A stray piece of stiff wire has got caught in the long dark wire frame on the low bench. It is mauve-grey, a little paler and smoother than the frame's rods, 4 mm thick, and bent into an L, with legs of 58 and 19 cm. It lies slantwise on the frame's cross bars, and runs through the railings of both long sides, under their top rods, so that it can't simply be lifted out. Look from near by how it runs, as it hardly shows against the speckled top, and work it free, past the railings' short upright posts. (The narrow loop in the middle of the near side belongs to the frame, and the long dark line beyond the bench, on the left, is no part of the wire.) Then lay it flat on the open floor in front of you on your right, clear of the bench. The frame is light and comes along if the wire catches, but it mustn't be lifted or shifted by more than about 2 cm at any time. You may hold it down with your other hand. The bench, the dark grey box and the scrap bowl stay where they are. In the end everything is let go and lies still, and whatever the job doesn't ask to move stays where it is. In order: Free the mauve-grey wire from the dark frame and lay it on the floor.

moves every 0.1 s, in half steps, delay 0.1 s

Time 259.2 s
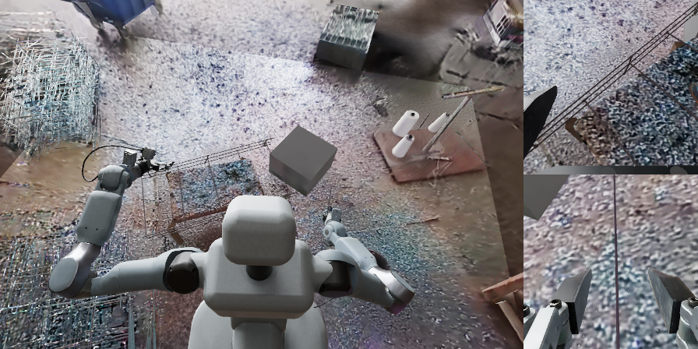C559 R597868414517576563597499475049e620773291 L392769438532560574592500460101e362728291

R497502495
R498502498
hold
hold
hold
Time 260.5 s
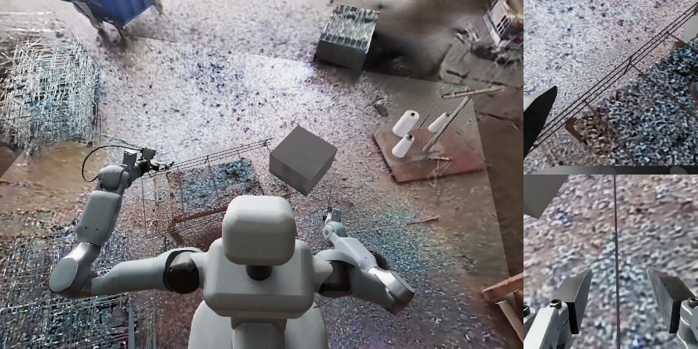C559 R597868413517576563597499475049e620773291 L392769438532560574592500460101e362728291

hold
hold
hold
hold
hold
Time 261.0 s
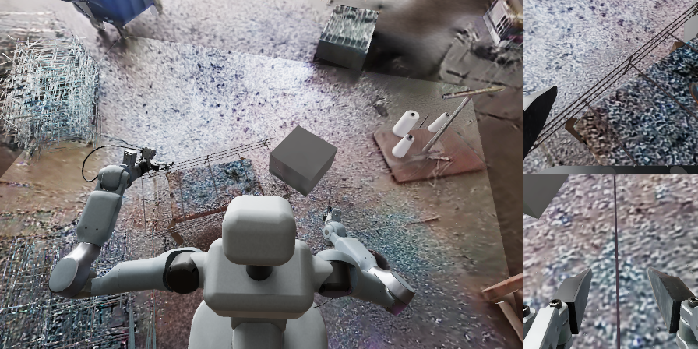C559 R597868413517576563597499475049e620773291 L392769438532560574592500460101e362728291

done
